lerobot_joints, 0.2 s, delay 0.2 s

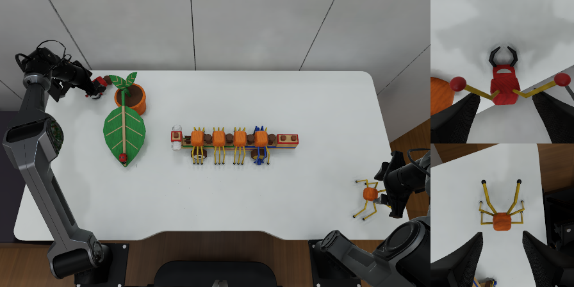R joints -46 77 -44 0 60 64, 156 -448 135, 1 1 -100, -96 28 -1, 58. L joints 17 144 -126 -20 61 -110, 559 394 57, 35 -29 -89, 72 69 5, 74. Camera -1 -1 854, 38 -1 -93, -2 -100 1
{"right_j1.pos": -45.6, "right_j2.pos": 77.4, "right_j3.pos": -44.1, "right_j4.pos": -0.1, "right_j5.pos": 60.4, "right_j6.pos": 63.6, "right_grip.pos": 58, "left_j1.pos": 16.8, "left_j2.pos": 144.0, "left_j3.pos": -125.7, "left_j4.pos": -20.5, "left_j5.pos": 60.6, "left_j6.pos": -110.3, "left_grip.pos": 74}

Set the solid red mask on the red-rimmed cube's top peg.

{"right_j1.pos": -45.6, "right_j2.pos": 77.4, "right_j3.pos": -44.1, "right_j4.pos": -0.1, "right_j5.pos": 60.4, "right_j6.pos": 63.6, "right_grip.pos": 59, "left_j1.pos": 16.0, "left_j2.pos": 146.4, "left_j3.pos": -128.1, "left_j4.pos": -19.9, "left_j5.pos": 60.8, "left_j6.pos": -110.4, "left_grip.pos": 74}
